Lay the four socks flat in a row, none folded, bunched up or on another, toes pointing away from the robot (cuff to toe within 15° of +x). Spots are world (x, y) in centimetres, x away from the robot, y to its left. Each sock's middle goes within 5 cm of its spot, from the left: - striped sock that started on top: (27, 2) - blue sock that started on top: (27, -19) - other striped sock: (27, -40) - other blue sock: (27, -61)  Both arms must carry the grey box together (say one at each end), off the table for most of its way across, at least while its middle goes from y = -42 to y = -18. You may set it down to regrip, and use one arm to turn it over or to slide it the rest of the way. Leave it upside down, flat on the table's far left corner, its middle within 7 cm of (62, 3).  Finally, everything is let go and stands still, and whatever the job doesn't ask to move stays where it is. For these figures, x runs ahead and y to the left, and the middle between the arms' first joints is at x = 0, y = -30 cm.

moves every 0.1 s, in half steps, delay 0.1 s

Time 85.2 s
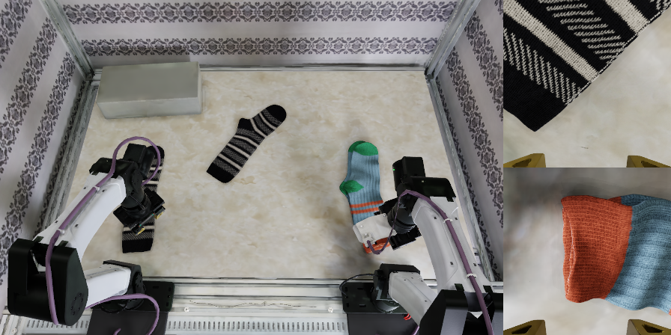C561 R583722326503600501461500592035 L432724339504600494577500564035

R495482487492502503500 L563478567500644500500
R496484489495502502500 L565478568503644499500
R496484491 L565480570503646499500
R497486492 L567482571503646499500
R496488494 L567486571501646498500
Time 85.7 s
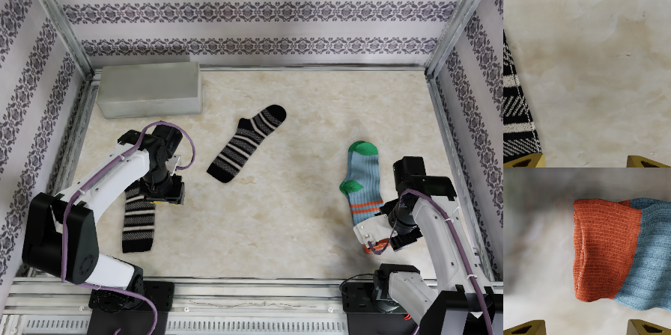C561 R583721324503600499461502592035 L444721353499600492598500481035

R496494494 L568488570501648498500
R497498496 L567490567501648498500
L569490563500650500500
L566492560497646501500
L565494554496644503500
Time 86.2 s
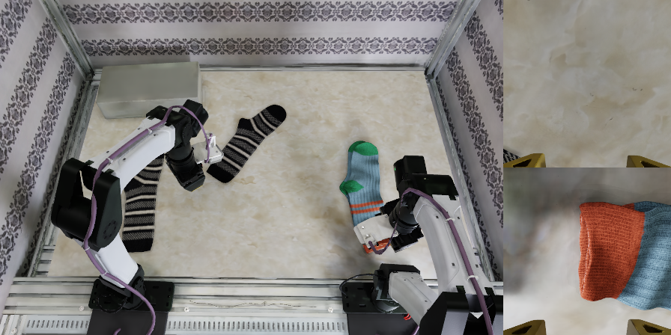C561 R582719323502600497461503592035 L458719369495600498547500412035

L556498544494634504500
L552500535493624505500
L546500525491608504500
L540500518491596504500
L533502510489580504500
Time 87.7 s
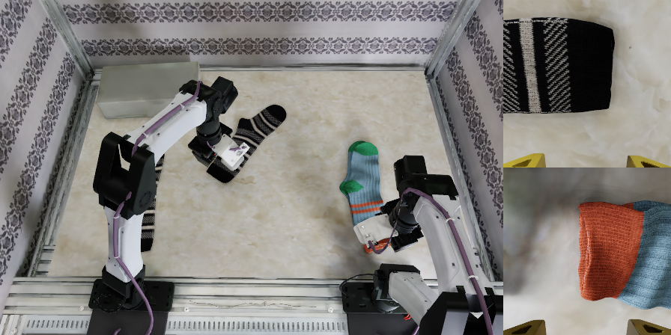C561 R582719323502600497462503593035 L473719384494600506439501421035

L505502489493500501500
L504500493
L503498495
hold
hold
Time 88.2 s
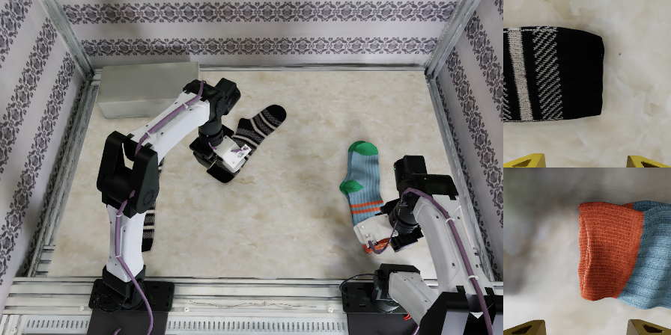C561 R582719323502600497462503593035 L474719382492600503439497421035

hold
hold
hold
hold
hold
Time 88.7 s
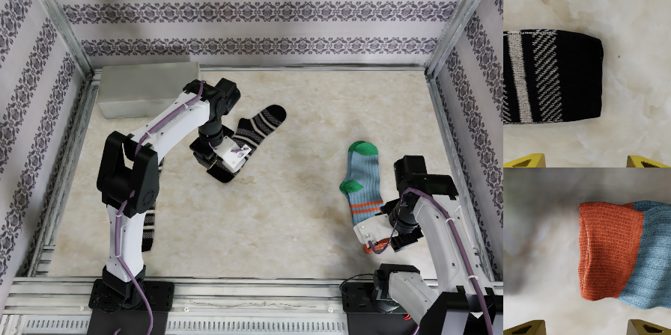C561 R582719323502600497462503593035 L474719382493600502439497421035

hold
R499516502 L502518501
R499532502 L503538499
R498566504 L504574497
R497596496 L504608496
R496598498 L506610501
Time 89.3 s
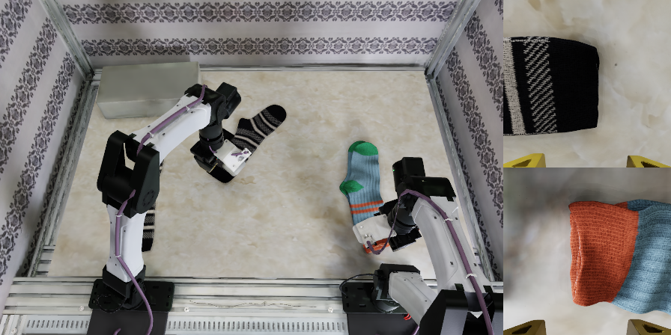C561 R582724324502600498462502593035 L474724380492600500438496422035

R496586507 L511600510506498496500
R496560512 L513568518510498494500
R497544510506500501500 L512548517510498494500
R498528504 L509530513509498496500
R497520496 L505522507506498496500
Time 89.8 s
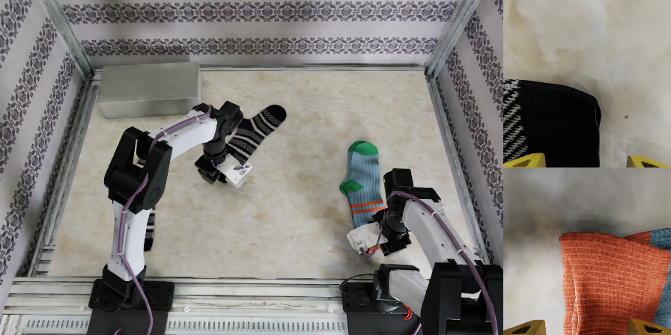C561 R582736325502600498462503593035 L474738380493600500438495422035

R496516489 L503520504
R496516485 L500518500
R497516483 L498518499
R496516480493500501500 L498518499
R497512483 L498514499
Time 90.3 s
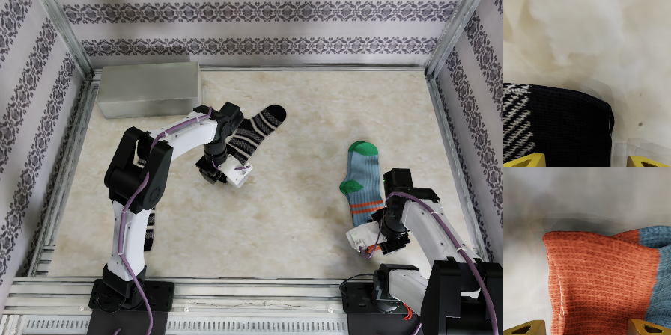C561 R582738326502600499462502593035 L475740381494600502438497421035

R498508490 L501506503
R500504496
hold
hold
hold
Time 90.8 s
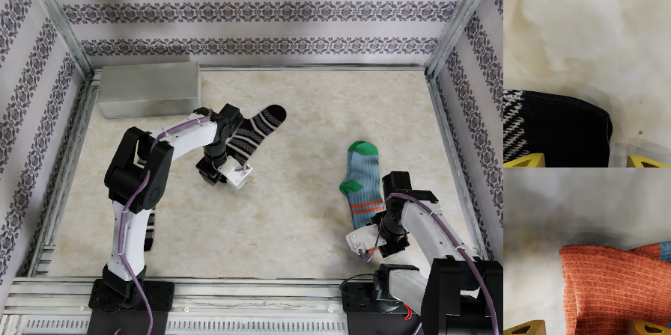C561 R582739325502600497462503593035 L475741381494600502439498421035

R500498500
R500496500
R500496500
R500496500
R500496500
R500496500
R500496500
R500496500
R500496500
R500496500
R500496500
R500496500
R500496500
R500496500
R500496500
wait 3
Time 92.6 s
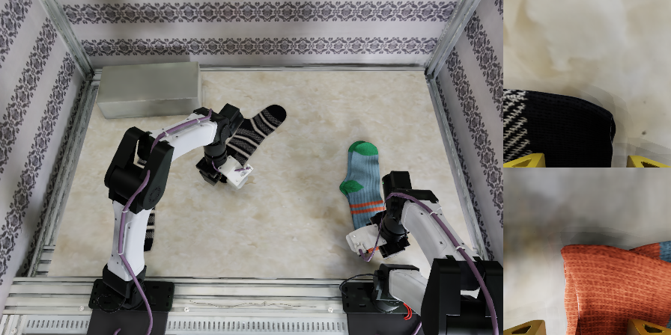C561 R582738324502600497462504592035 L475741381494600502439498421035

hold
L498500499499500502464
R500496500 L498500499499500502464
L497502496497500501485
L504500506503500499492
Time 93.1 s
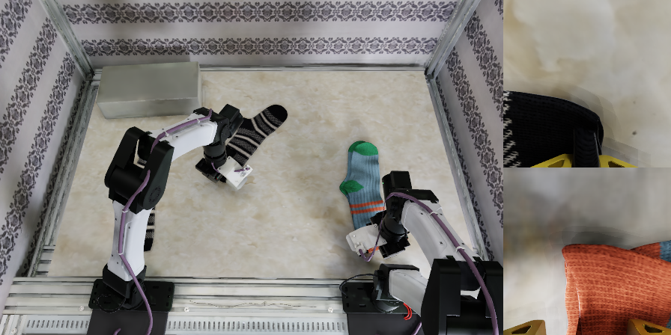C561 R582738324502600497462504592035 L474741380493600501439497421009

R500500500501500498464 L504482509503500499492
R500500500500500500464 L505464512503500499492
R500500500501500498486 L510420525
R502500501501500498495 L512378535
R500486504500500500495 L510346543500500500492
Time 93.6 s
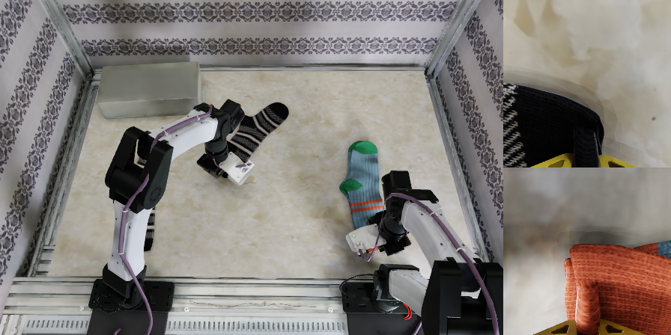C561 R582738324502600497462504592006 L477736384495600504439500421009

R497470510500500500495 L502336537494500504492
R495426524 L496356527499502497492
R492392534 L487380518506502492492
R490380538 L477418497504502493492
R491390527491502500495 L482432500506502492492
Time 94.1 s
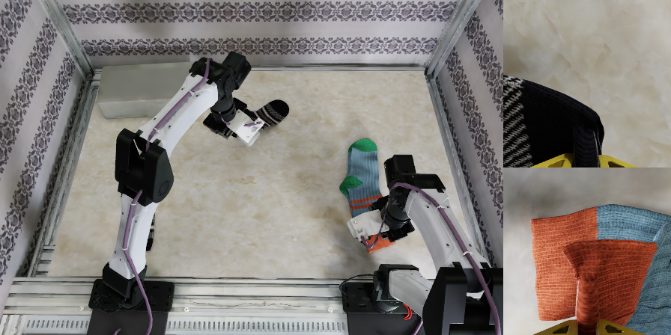C561 R581724332502600503461498592003 L484709398503599516440514422009

R493430505485502499500 L487444498505502494492
R496456496482502500500 L487452494504502496492
R498484486485502499500 L484458492
R500498487487502500500 L485462490
R499506488489500499500 L485462490
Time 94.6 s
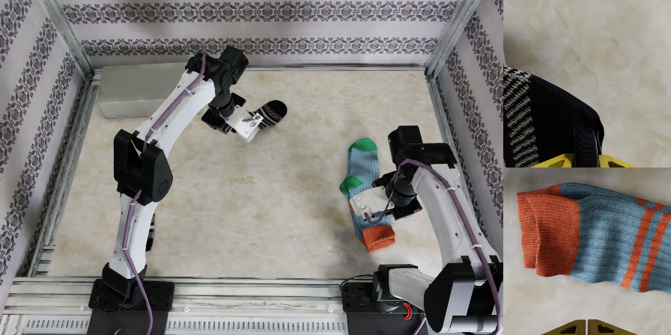C561 R579710336502600501462500593000 L484706399504598518440517422009

R500506496492500498500 L485462490
R499506497 L486462493
R500506500 L489464495504502496492
R502504501 L494470495506502496492
L499478497
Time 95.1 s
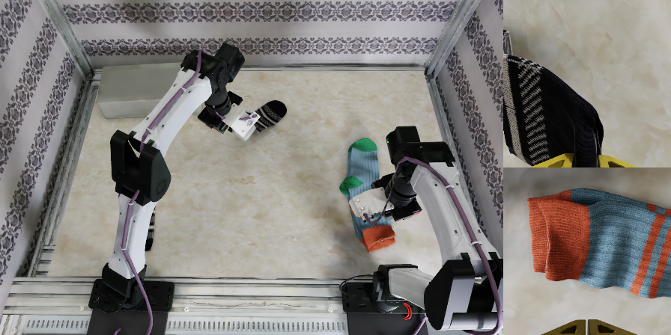C561 R579710335502600498462503593000 L482703398505598517440517422009

L501494498
L502510501
L502516501
L502516501
L502514501
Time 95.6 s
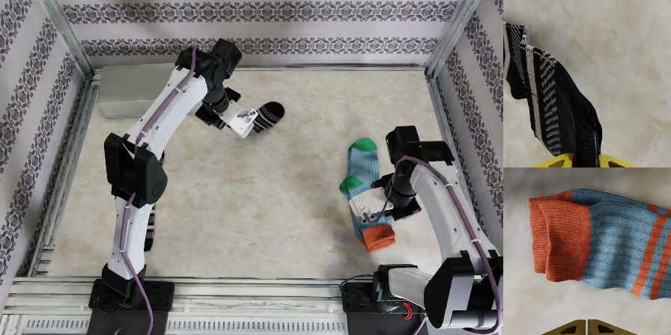C561 R579710335502600497462503593000 L482699398507598520439520423009

L502514501
L502514501
L502514501
L502510501
L503506504
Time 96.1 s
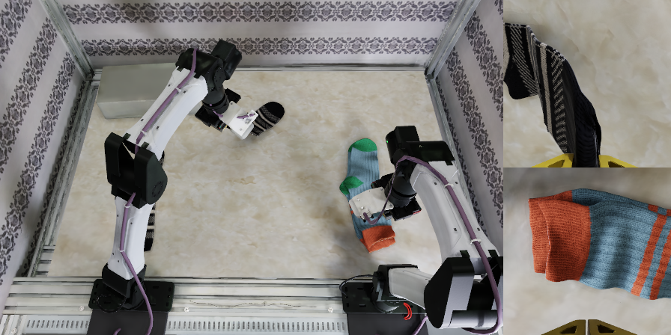C561 R579710335502600497462504593000 L482700397506598519439519423009

L503506504
L503504504
L503504504
L503504504
L501504503
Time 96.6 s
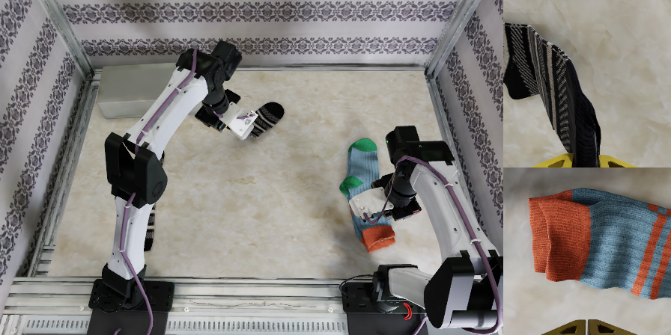C561 R579710335502600497462504593000 L482700397506598518439518423009

L501504503
L501504503
L501504503
L501504503
hold
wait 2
